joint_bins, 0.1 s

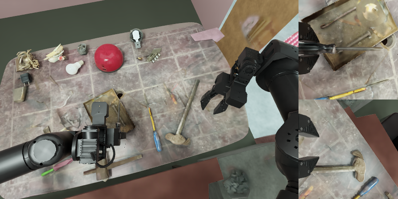R joints -95 -56 129 -37 -39 -76 94, 405 -450 119, -26 20 -95, 60 80 0, 42. L joints -85 26 -95 -105 155 20 77, 396 -47 88, 15 -9 -98, -25 -97 5, 25. Camera 275 -156 774, 33 -8 -94, -24 -97 0

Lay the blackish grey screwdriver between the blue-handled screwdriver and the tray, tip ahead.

128 128 128 128 128 128 128 102 128 120 127 133 132 118 131 0
